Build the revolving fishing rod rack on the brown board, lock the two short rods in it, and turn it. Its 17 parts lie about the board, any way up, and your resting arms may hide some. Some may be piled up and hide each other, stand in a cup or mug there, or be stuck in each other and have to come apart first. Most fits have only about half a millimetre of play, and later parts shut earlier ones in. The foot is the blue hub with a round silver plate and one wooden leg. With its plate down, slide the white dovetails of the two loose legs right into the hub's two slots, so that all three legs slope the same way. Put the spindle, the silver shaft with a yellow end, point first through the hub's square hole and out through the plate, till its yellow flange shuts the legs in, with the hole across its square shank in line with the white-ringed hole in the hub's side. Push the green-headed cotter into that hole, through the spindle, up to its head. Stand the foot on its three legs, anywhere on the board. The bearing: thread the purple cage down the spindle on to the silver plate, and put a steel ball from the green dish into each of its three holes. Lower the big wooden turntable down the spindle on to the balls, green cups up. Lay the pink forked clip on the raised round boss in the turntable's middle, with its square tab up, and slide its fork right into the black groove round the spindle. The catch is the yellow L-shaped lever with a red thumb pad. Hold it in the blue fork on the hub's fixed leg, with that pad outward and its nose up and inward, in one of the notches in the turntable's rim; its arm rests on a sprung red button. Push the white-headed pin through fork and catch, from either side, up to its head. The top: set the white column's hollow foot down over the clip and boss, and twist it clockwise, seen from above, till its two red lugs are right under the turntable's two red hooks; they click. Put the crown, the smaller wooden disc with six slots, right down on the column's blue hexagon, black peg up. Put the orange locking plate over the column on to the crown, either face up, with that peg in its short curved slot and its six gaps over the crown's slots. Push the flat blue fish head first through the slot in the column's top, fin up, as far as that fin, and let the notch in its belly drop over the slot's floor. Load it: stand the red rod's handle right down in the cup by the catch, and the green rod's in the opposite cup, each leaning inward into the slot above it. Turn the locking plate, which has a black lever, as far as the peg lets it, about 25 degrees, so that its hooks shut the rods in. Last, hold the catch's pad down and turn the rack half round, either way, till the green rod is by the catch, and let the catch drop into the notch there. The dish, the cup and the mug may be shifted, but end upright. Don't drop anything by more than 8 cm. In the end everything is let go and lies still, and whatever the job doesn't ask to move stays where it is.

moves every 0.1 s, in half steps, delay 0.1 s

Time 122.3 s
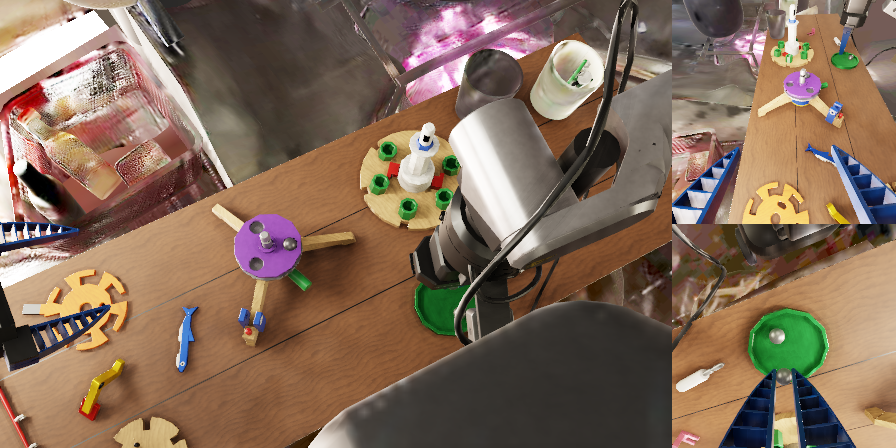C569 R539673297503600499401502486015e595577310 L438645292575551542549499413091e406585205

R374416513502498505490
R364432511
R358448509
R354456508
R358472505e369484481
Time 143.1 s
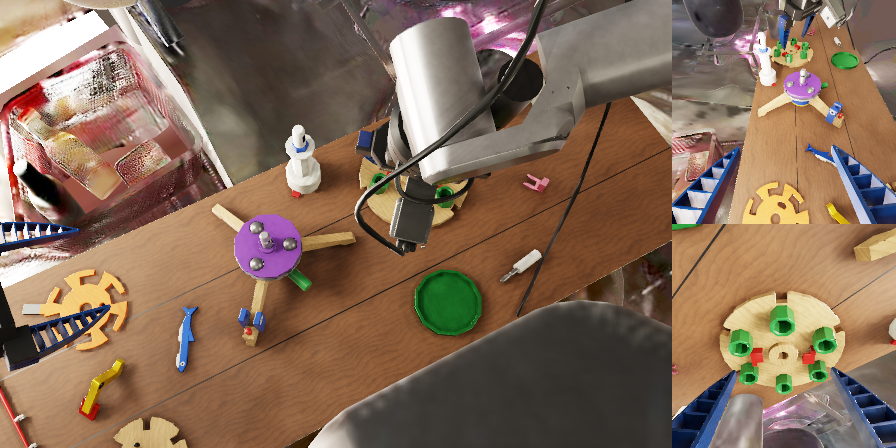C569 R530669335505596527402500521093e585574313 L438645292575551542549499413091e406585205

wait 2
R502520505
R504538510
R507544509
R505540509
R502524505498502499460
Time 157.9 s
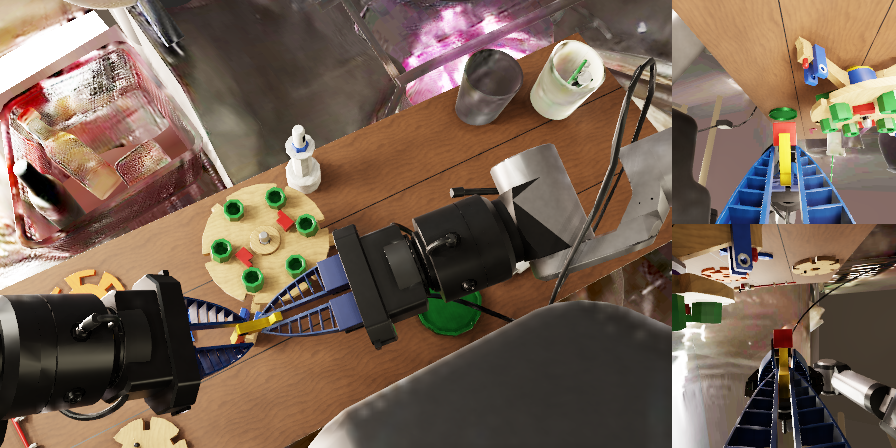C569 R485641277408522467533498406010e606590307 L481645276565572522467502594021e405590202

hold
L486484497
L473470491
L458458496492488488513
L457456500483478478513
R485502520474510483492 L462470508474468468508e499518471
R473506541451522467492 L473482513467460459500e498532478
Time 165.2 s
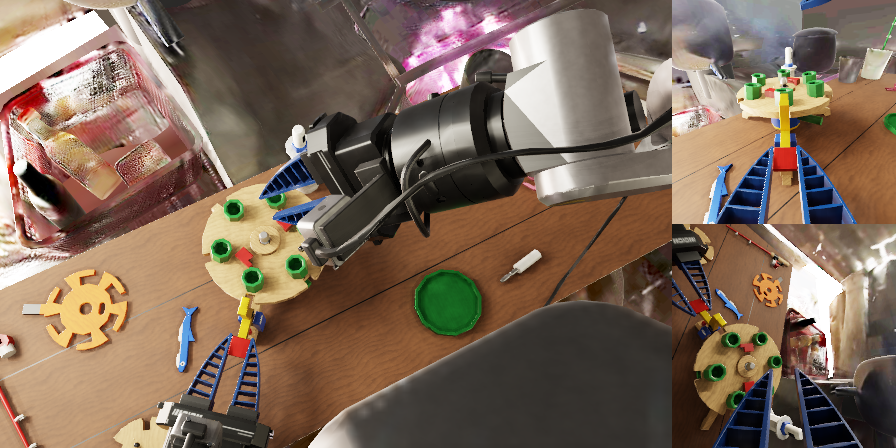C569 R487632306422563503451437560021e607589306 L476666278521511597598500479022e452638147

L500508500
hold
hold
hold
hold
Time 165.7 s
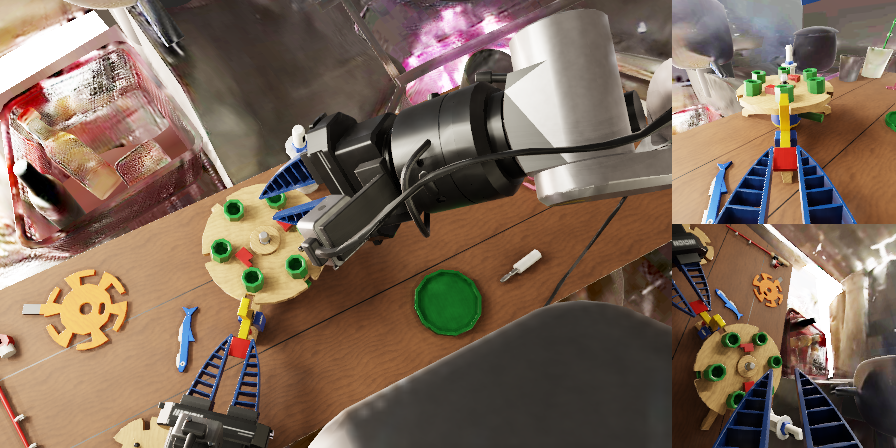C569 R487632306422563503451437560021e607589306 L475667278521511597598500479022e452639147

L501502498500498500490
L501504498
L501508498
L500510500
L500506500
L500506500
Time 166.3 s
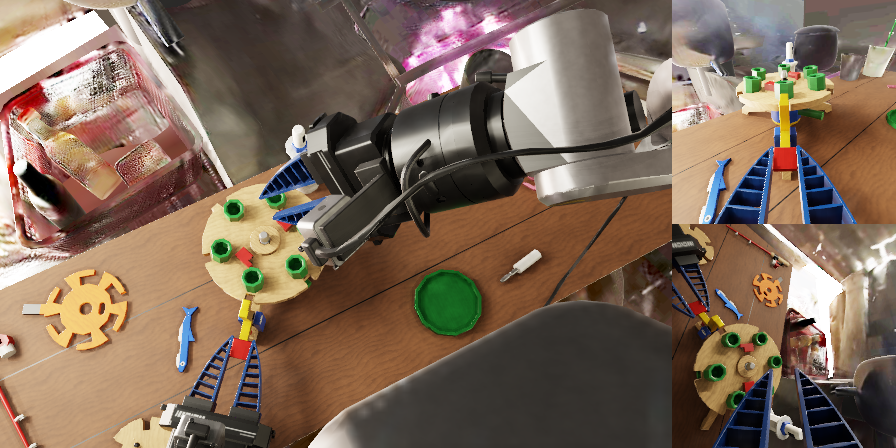C569 R487632306422563503451437560021e607589306 L476668278520511597598500479022e453639147

L502506501
L500508500
L500506500
L500504500
hold
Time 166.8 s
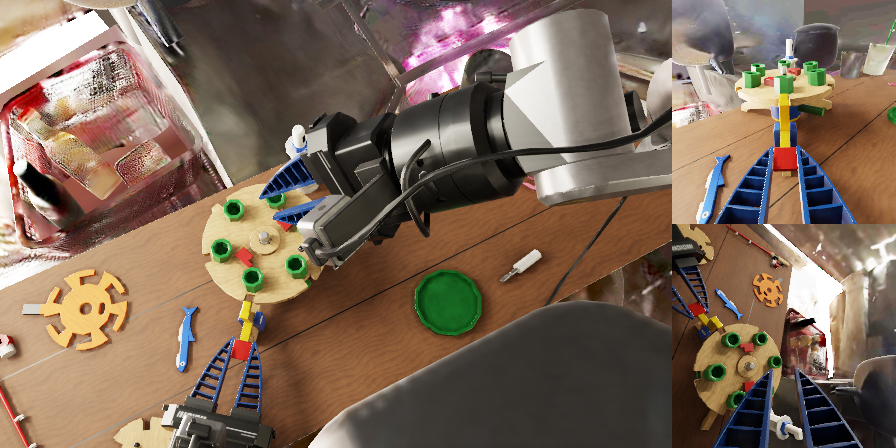C569 R487632306422563503451437560021e607589306 L476670278520511597598500479022e454640147

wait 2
L500500500493500501490
L500498500486498503490
L501494498481500503490
L501494498481500503490
L501498498486500503490
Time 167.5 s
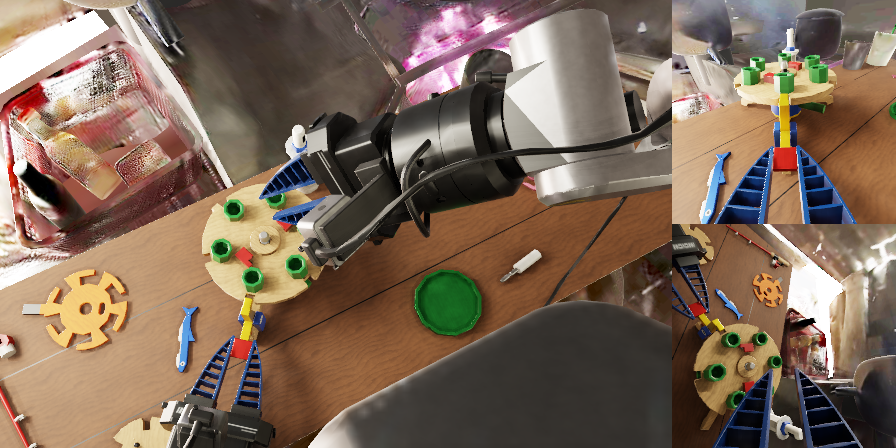C569 R487632306422563503451437560021e607589306 L476670278519521596598500480022e451638147

L501500498488500502490
L501500498493500501490
hold
hold
hold
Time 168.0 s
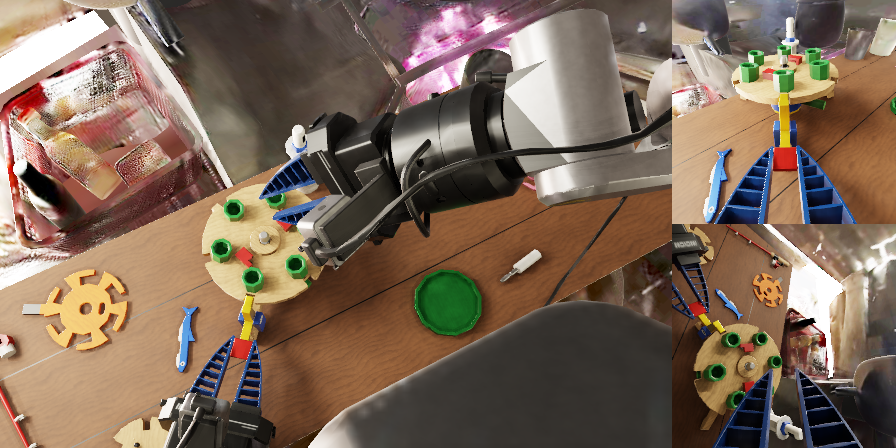C569 R487632306422563503451437560021e609587305 L476669278519527594598500481022e447637148

R552522504490500498510
R604546510483500495510
R635562525479504489507
R637560523477504488500
R640560527475504488500
R649564526471504486500e509416445
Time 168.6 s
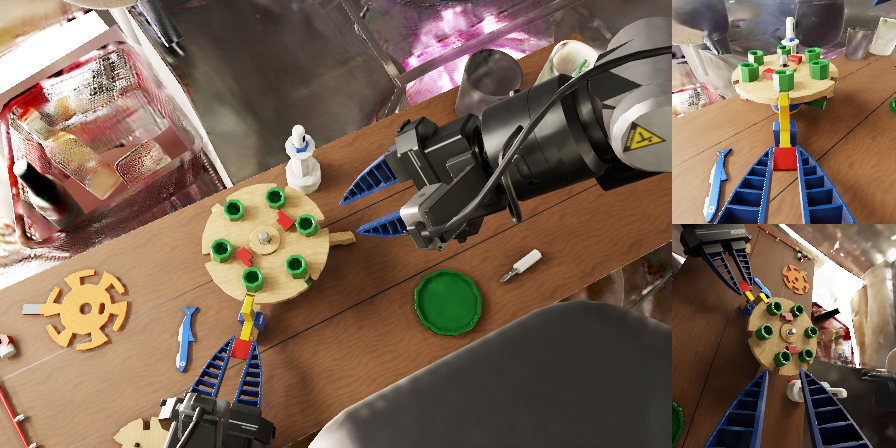C569 R510641306425566490446448567031e622575291 L476669278519528594598500480022e447637148

R659568528470506483500e500436463
R666570527468506483500e498464480
R657570523469506481500
R640564518473504482500
R627564513474502485500
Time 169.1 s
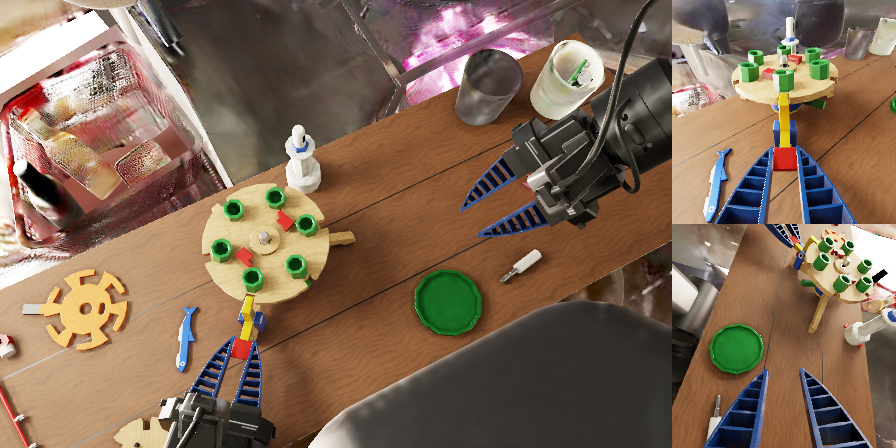C569 R546656311434570474442474577031e624567285 L476669278519528594598500480022e447637148

R625570510473502482500
R603578501473502482500
R580584494476502484500
R540552492486502492500
R509516499
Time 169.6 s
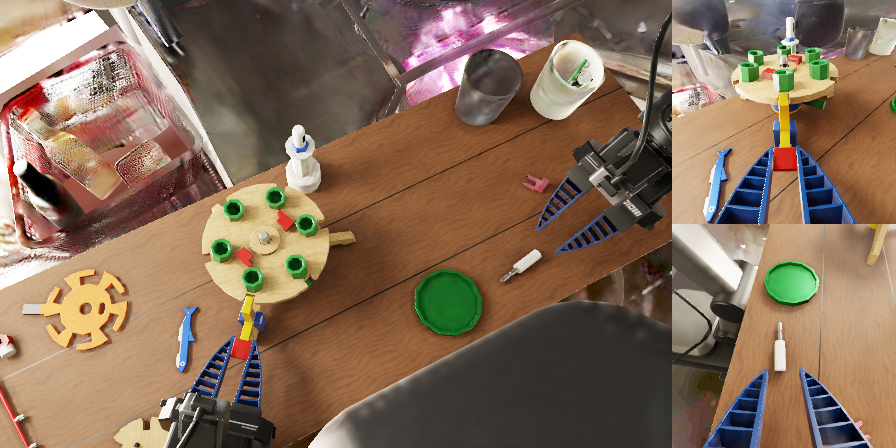C569 R572674311444572459440499580031e626582289 L476669278519528594598500480022e447637148

hold
hold
hold
R487514488
R476530479
R477532476
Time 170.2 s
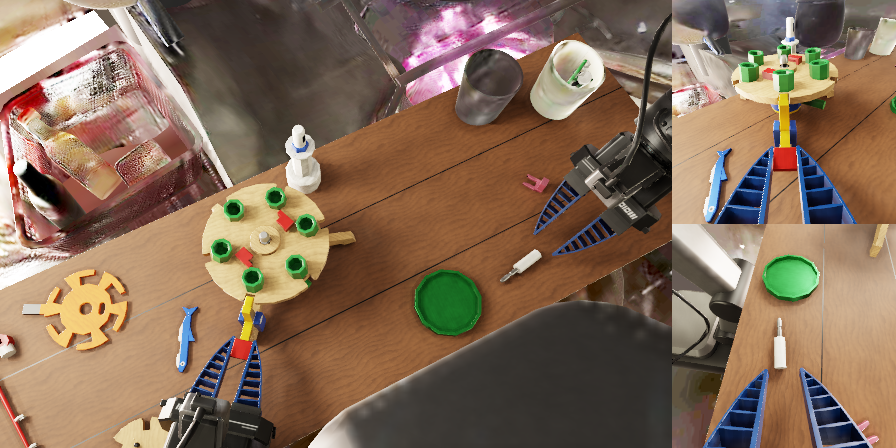C569 R570676311444572459441500581031e626585289 L476669278519528594598500480022e447637148

R482524480
R491512490500500500469
R499504493500500500469
R502502496500500500482
R502502496498500499489
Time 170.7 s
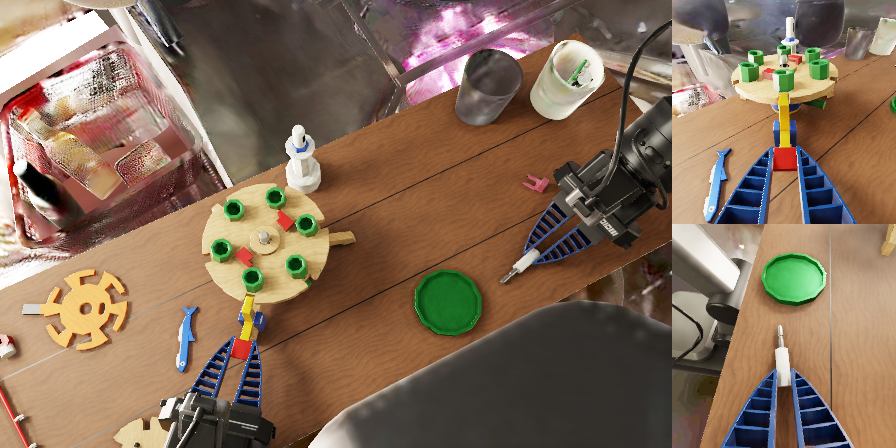C569 R567680308443571459441500581013e626586289 L476669278519528594598500480022e447637148

R501502498498500499489
R503502499500500500489
R502480501
R502458501
R500466500
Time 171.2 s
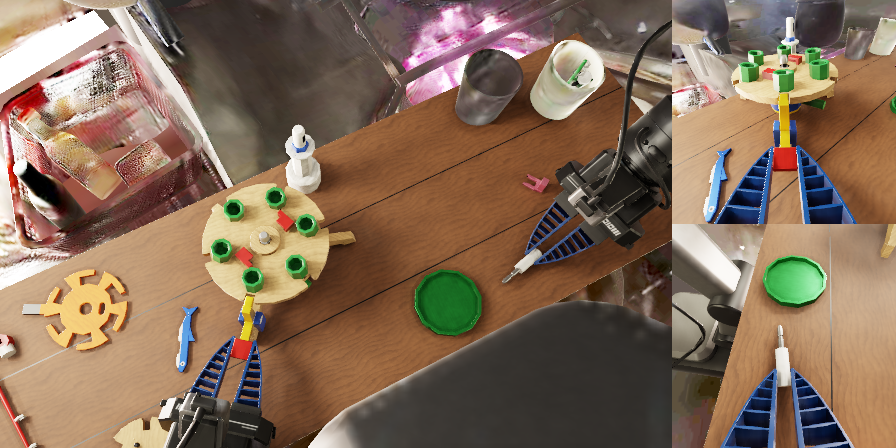C569 R567678308443571459441500581012e626585289 L476669278519528594598500480022e447637148

R501488498
hold
hold
hold
R448494479500516522490
R399490457499532545490
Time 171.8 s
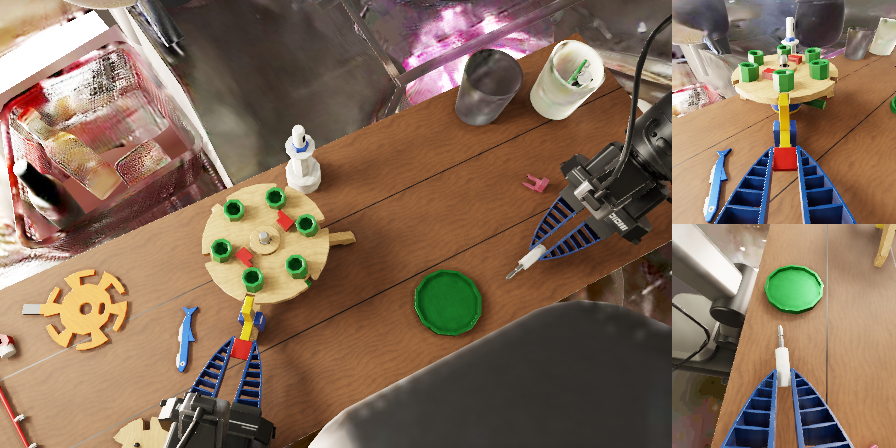C569 R565674308440570461443497582012e626582288 L476669278519528594598500480022e447637148

R398496437486540544490
R405500436477544540490
R398496437469546533490
R393494435458548524490
R384490435449544507490
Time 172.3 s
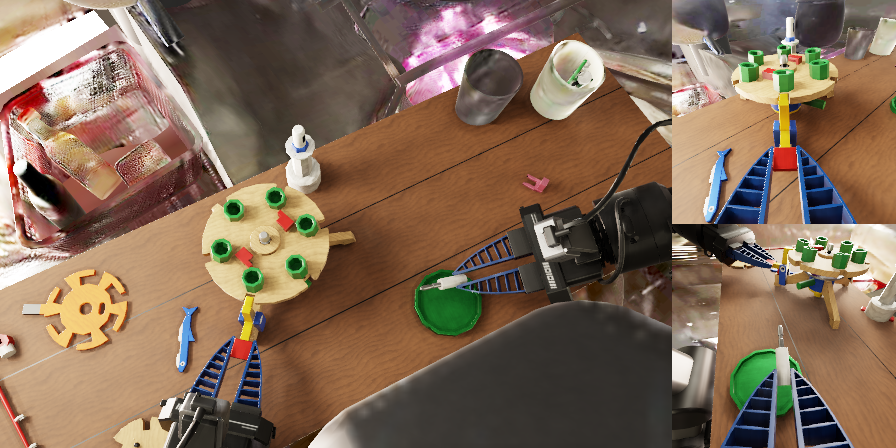C569 R538672296409539484482497598012e629586285 L476669278519528594598500480022e447637148

R377488435442540494490e509554482
R371482439443528477490e483536526
R368478446446518463490
R369476462457504457490
R365482466460500449490e323460659
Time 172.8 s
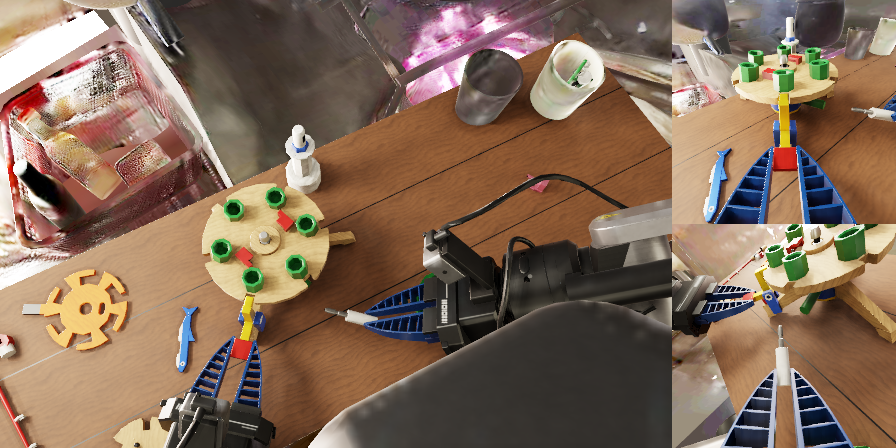C569 R511671284412548492514540590012e626595289 L476669278519528594598500480022e447637148

R397490473470496457490e348458628
R430496476482494465490e376454597
R461498484493492474490e414458562
R483496493502494486490e456472529
R494496500
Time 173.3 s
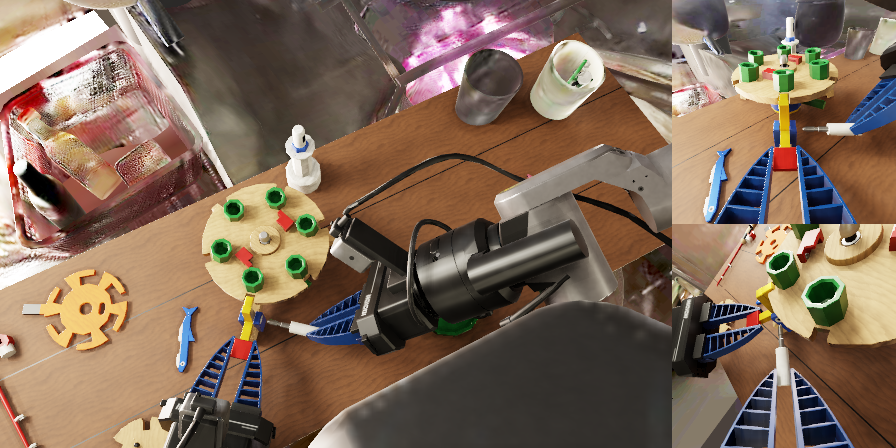C569 R496670280423562483523551583012e607591307 L476669278519528594598500480022e447637148

hold
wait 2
R500500500
R504502502500498500490 L500500500497502501490
R499502502
R496502505
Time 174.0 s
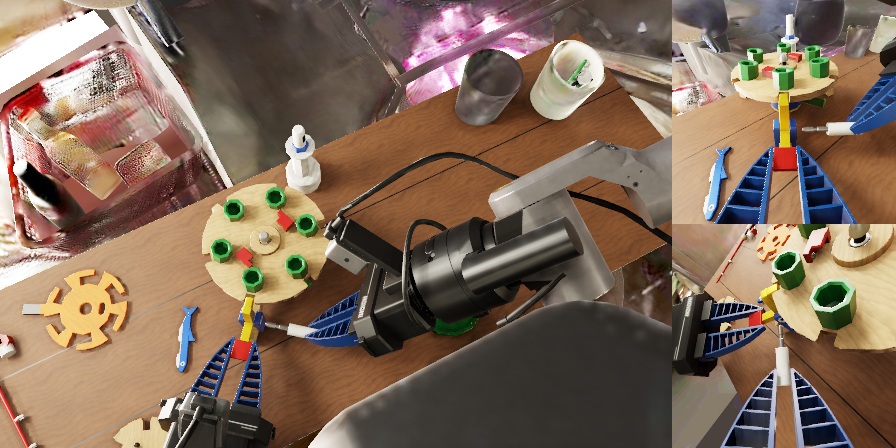C569 R496670280424563482522550584012e605590308 L476670277519529594598500480022e447637148

R492500503
R494500504
R498500504
hold
hold
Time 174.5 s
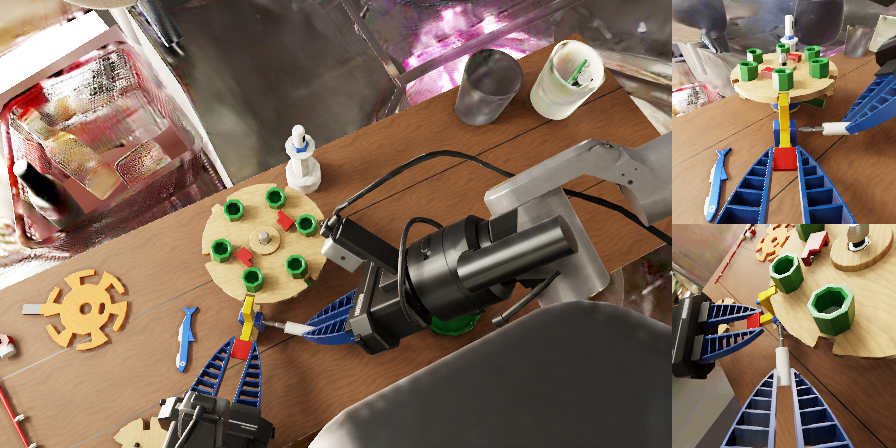C569 R495670280424563482522550584012e604590308 L476670277519529594598500480022e446637149

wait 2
R498500504499500497490
R498500506
R494498504
R491500501
R494502500
R493500501
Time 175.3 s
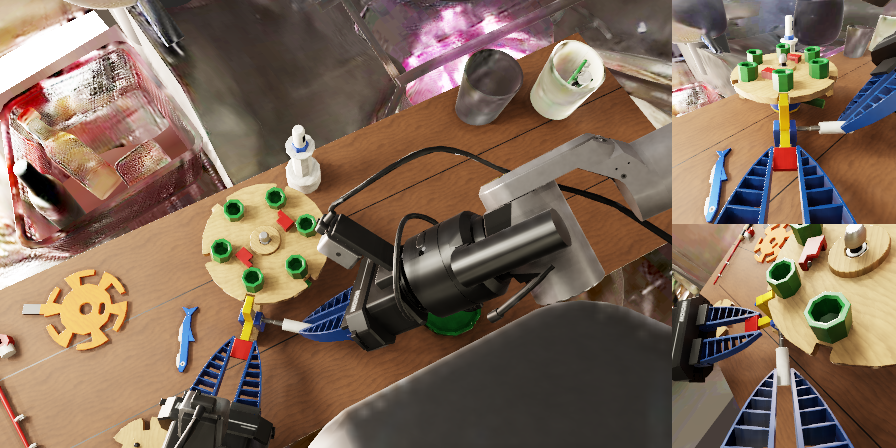C569 R494670281425563482522550584012e603589309 L476670277520529594598500480022e446637149

R493500501
R490500503
R490500503
R493500501
R493502501
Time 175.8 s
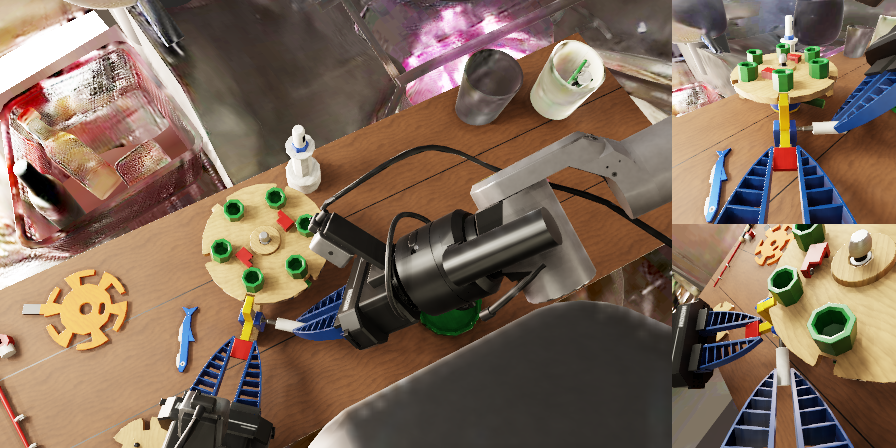C569 R492670281425563482522550584012e601589310 L476670277520529594598500480022e446637149

R493502501
R492500503
R490500503
R493502501
R493502501
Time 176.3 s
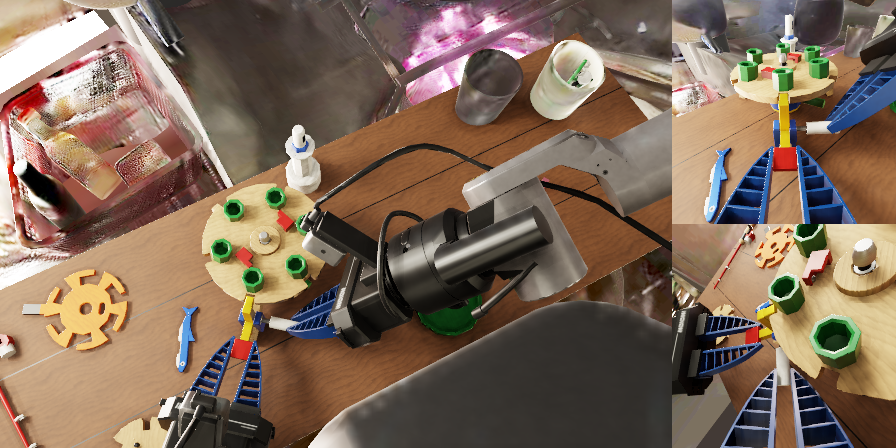C569 R490670282425563482522550584012e600590310 L476670277519529594598500480022e446637149

R492500503
R490500503
R490502503
R493502501
R495502502
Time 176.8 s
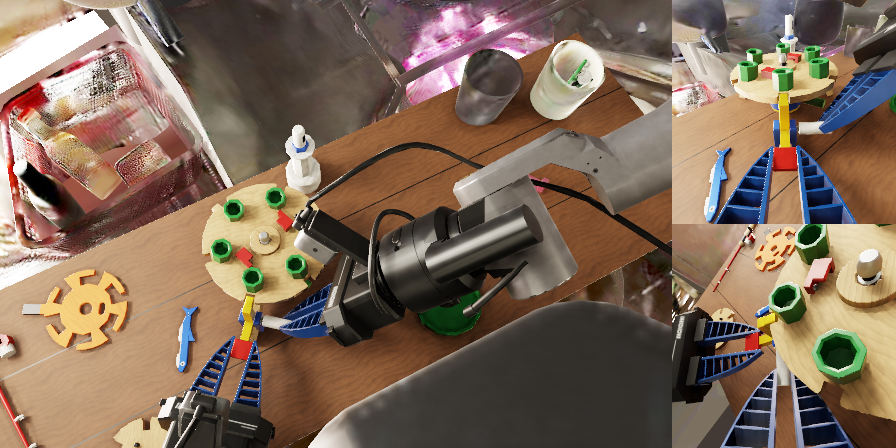C569 R488670282425563482522550584012e598591311 L476670277519529594598500480022e446637149

R493500501
R490500503
R490500503
R500500500
R500500500
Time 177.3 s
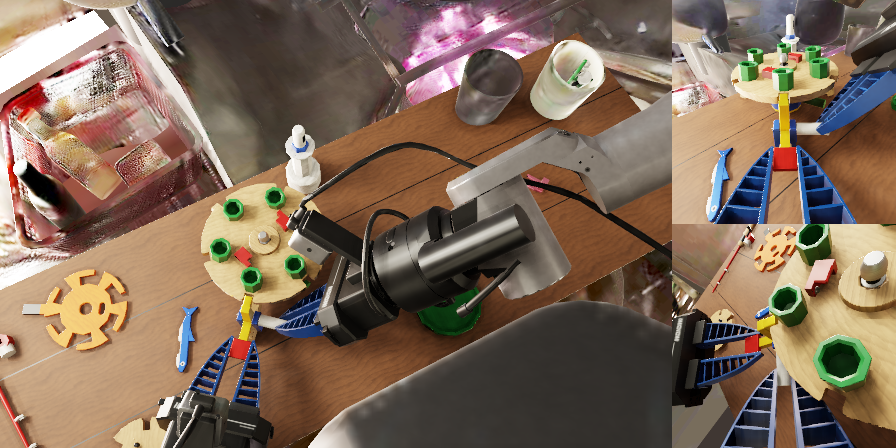C569 R487670282425564482522550583012e597591312 L475670278519529594598500480022e446637149

hold
hold
hold
R497500501500500500514 L502500501500500500514
R497500501500500500514 L502500501500500500513
R500498500500500500512 L502500501500500500511
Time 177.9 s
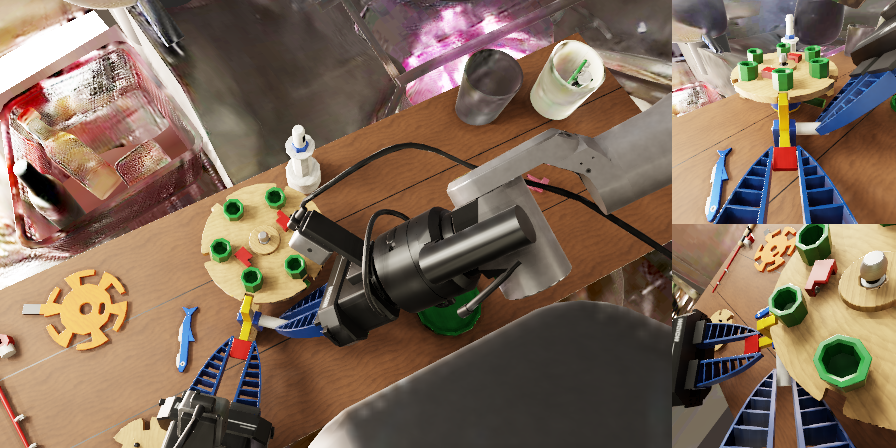C569 R487670282425564482522550583018e597591312 L476670277519529594598500480028e446637149

R501500498
hold
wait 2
R514488503 L495496487
R529476508 L493492474
R562464508502500496506 L491492458
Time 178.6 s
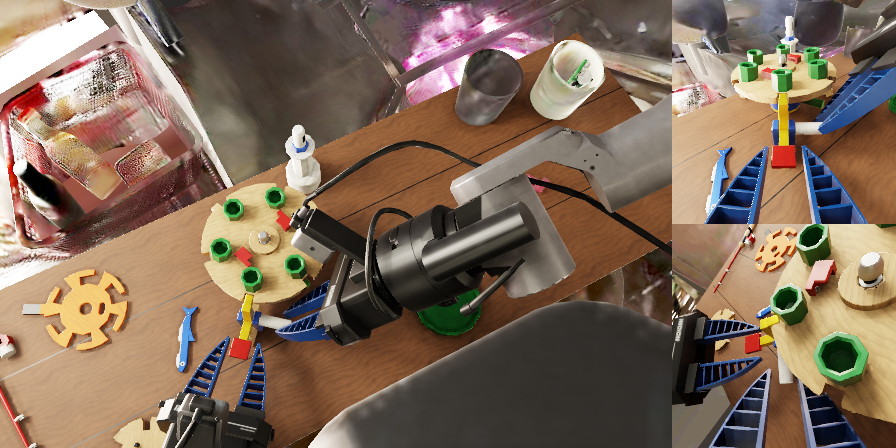C569 R489668282425563481522551583025e599588310 L475669276519529594598500480033e446635147

R585458502502502494506 L490490451
R608460516506504490500 L493496469
R621468527509504484500 L498500488
R635470546510504480500e620470380
R647466553511506479500e620480363
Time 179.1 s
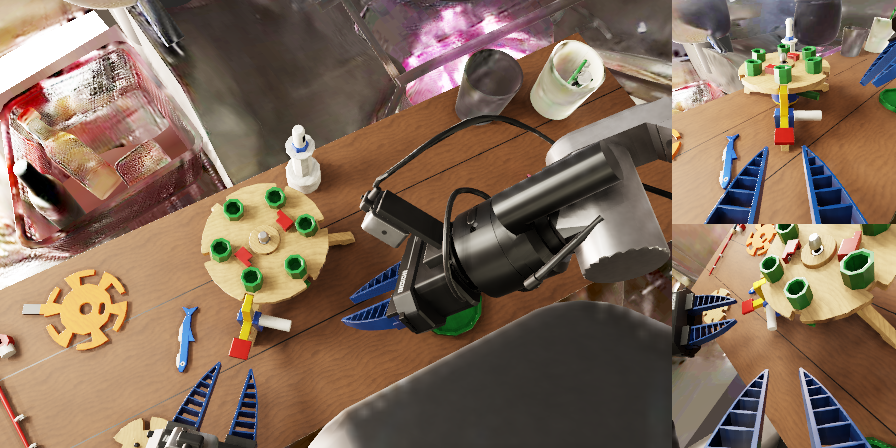C569 R510662286431571485528545585030e613572298 L474667269519529594598500480033e447628141

R652472562512506475500e597480367
R639484572512508475500e560480395
R619500579513508473500
R613512583514508471500
R602518589516508472500
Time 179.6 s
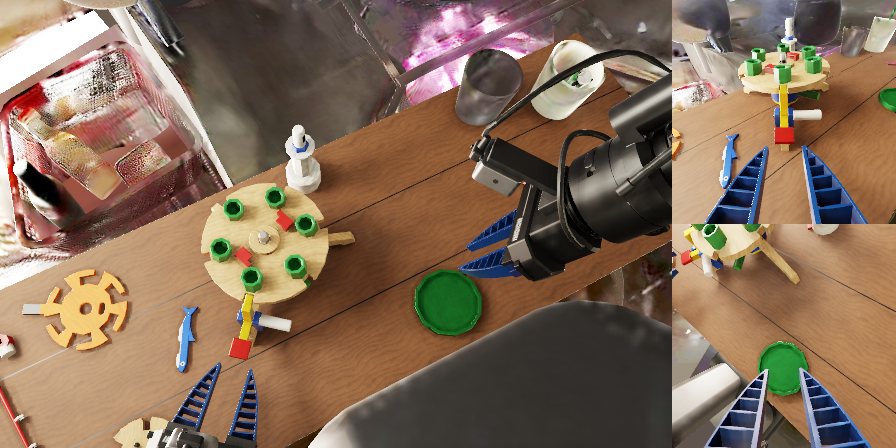C569 R544659301449586495539528587030e630568276 L474667269519529594598500480033e447628141

R597522596513508473500
R593526596513506473500
R592530598513506473500
R582542585511504474500
R576556574510504476500
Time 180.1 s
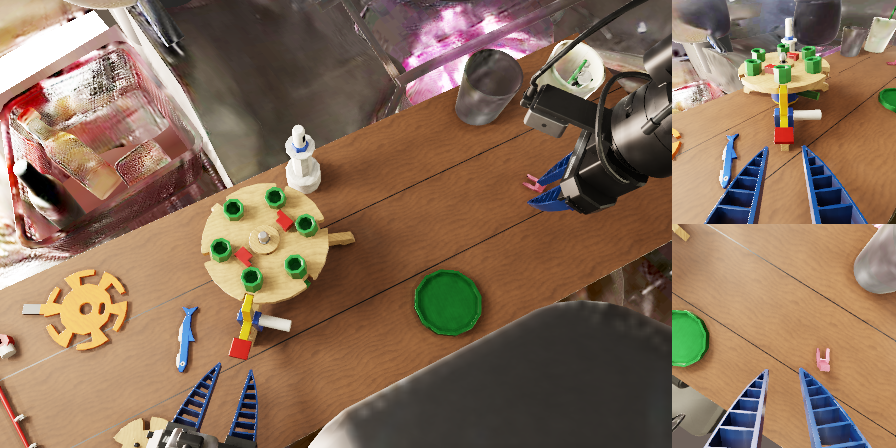C569 R568665325471595509548506587030e629568277 L474667269519529594598500480033e447628141

R543538537503504486500
R514514508
hold
hold
hold
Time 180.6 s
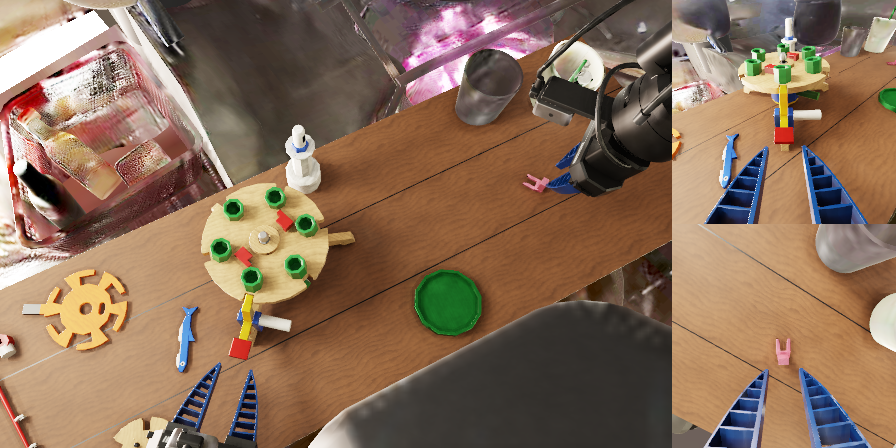C569 R576671332479597512550500587030e627570282 L474667269519529594598500480033e447628141

R497520503
R494538504
R495544502
R495540502
R497524501500500500470
R501508498500500500470
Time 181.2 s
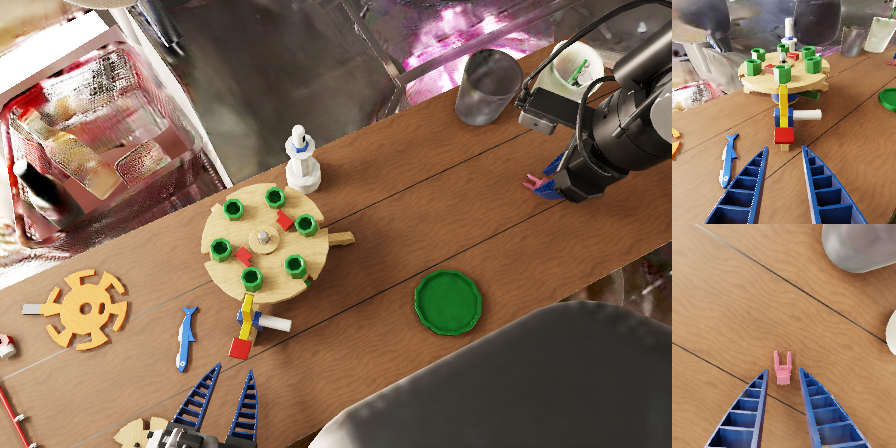C569 R574679334479597512550500586024e625571286 L474667269519529594598500480033e447628141

R502500501500500500483
R502500501500500500490
R500500500500500500490
R500500500500500500490
R500478500
R500456500
R497466503
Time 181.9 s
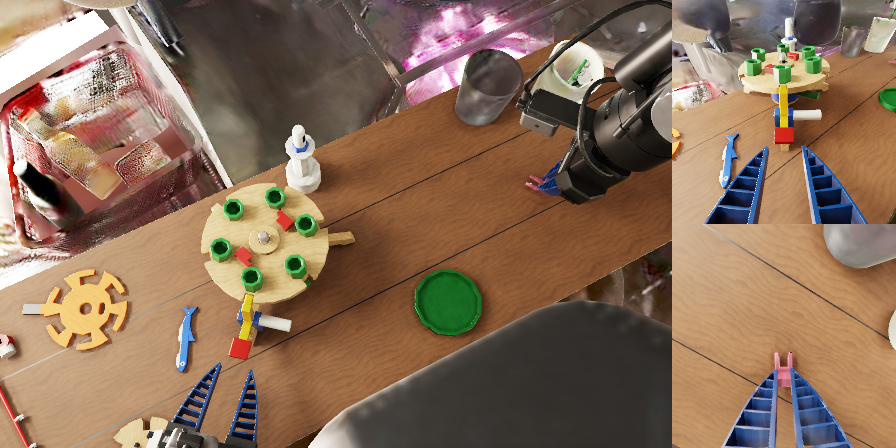C569 R574677333480597511551500586011e625571286 L474667269519529594598500480033e447628141

R497488503
hold
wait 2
R457474485500502500490
R414450467500504500490
R384434461502500501490
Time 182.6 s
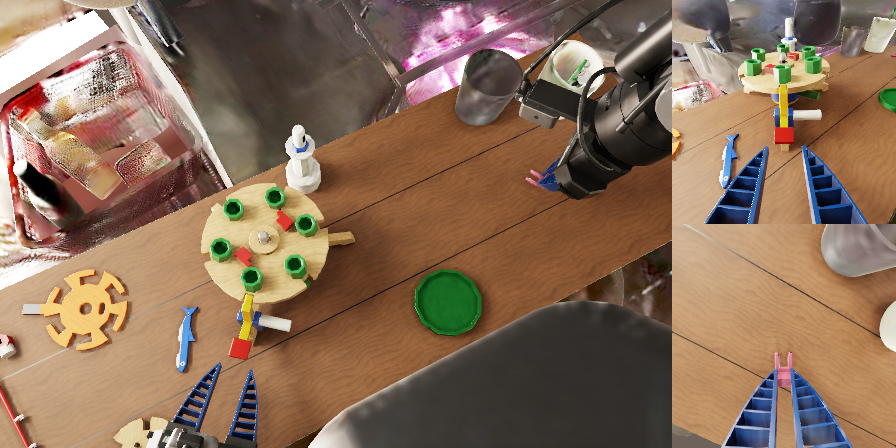C569 R570671331480597512553500585011e625570285 L474667269519529594598500480033e447628141

R385436460502500501490
R382438461502502501490
R385440460502502501490
R381444458502502501490
R380448455502502501490
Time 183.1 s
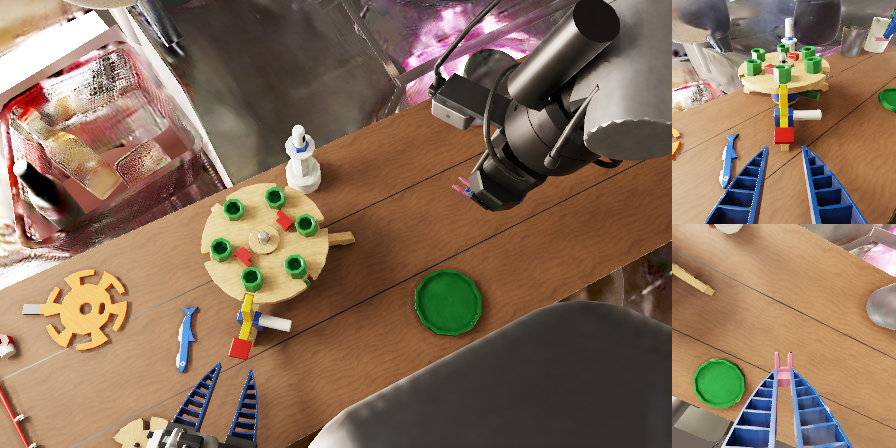C569 R541656321481597513558500581011e614569296 L474667269519529594598500480033e447628141

R378456455502502501490e398512571
R377460457502504501490e385518565
R373474451499504502490
R373478451500504500490
R376494454500506500490
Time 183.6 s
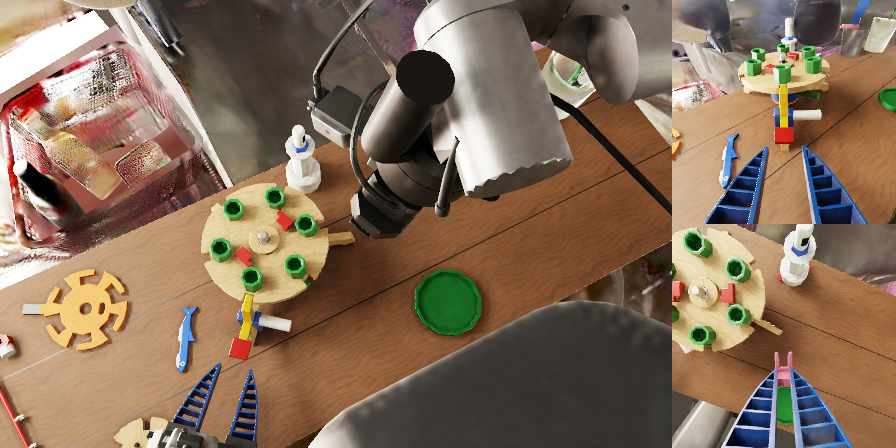C569 R512647309482597514563500578011e587571311 L474667269519529594598500480033e447628141

R380508455502506501490
R408532465501504498490e392532506
R433544473500504500490e419540502
R469532485
R492512493
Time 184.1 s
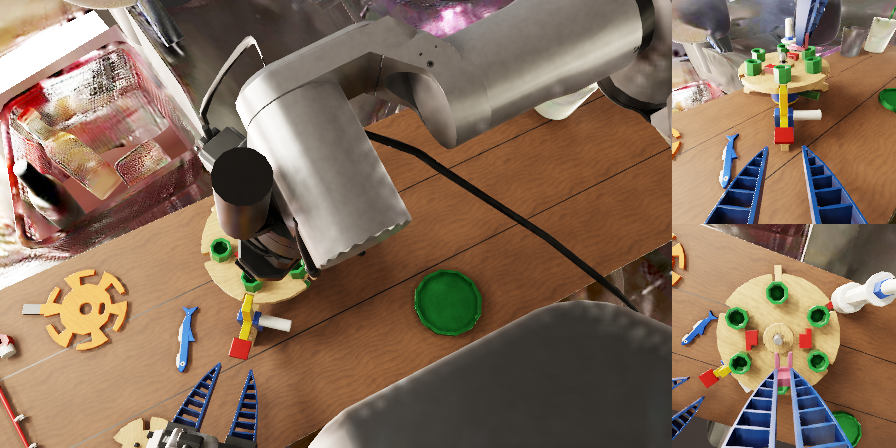C569 R488652301483597516567500574011e560574313 L474667269519529594598500480033e447628141

R499500502
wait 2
R499502502499500497490
R499502502500498496490
R498506499
R500508500
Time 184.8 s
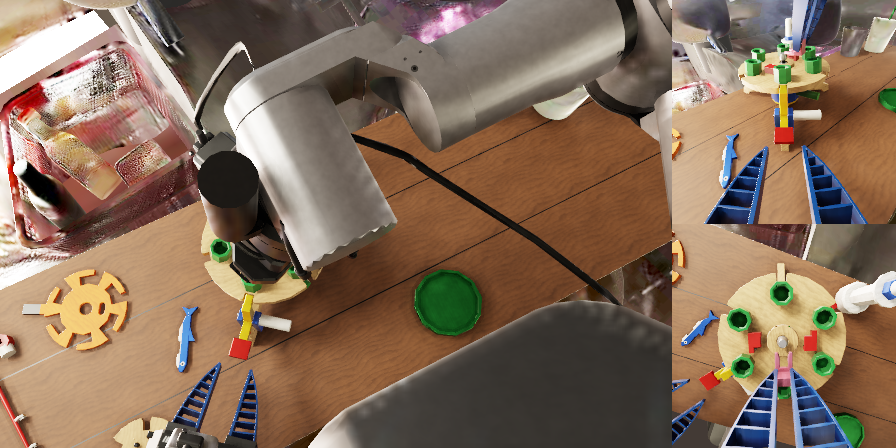C569 R488653300484598515567499575011e558575313 L474667269519529594598500480033e447628141

R500508500
R500510500
R500510500
R501510498
R501510498
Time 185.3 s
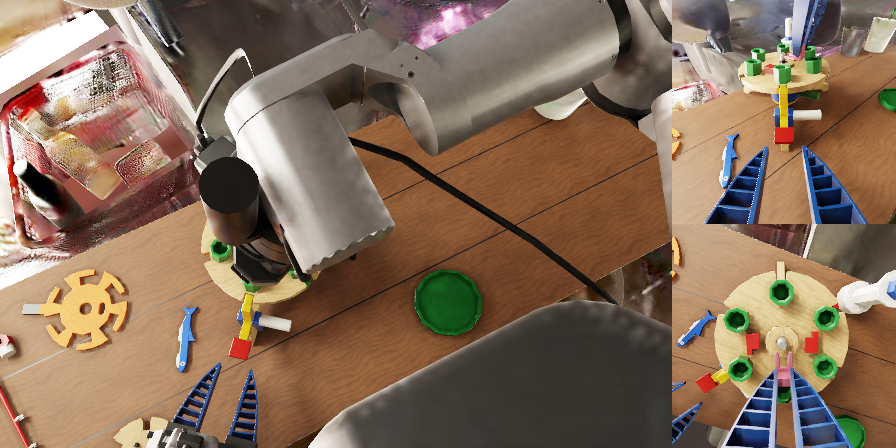C569 R488655301484598515567499575011e558576314 L474667269519529594598500480033e447628141

R500512500
R500512500
R497508501
R495502502
R493500506
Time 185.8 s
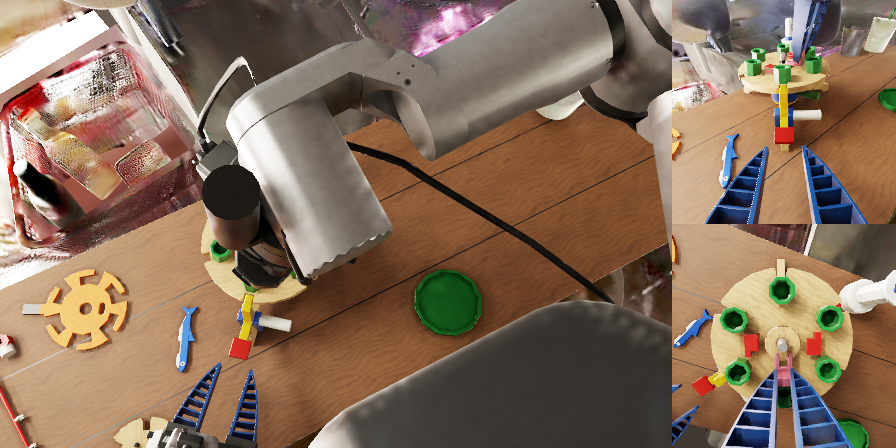C569 R488657301484598515567499575011e558577314 L474667269519529594598500480033e447628141

R493500508
R491500505
R491502505
R493502506
R493500506
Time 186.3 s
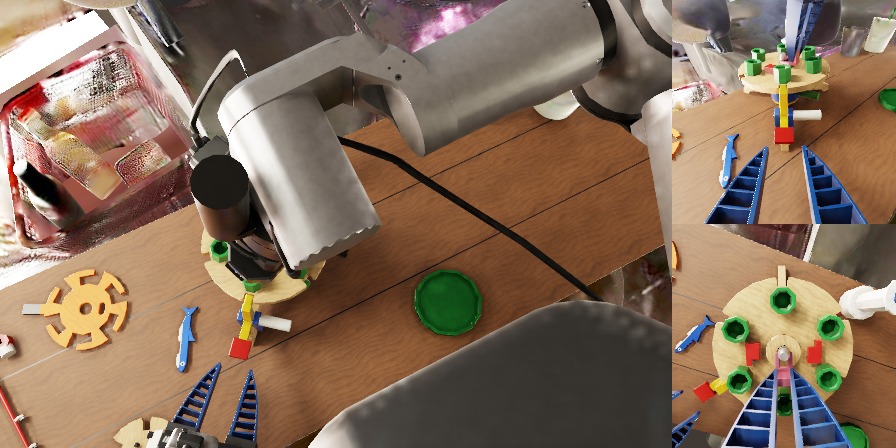C569 R486657302484598515567499575011e557577314 L474667269519529594598500480033e447628141

R493500506
R493500506
R493502506
R493502506
R495500502
